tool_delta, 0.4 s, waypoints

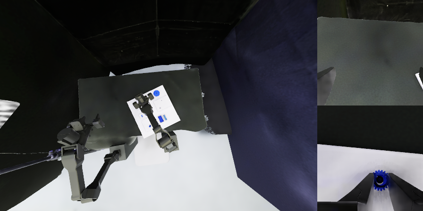R -147 877 145, -28 85 45, 85 0 52, 11. L -440 628 -18, -15 63 76, 98 1 19, 86. Camera 918, 0 100 9, 100 0 0

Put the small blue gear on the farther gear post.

R496500505500500500489 L500500500500500500500
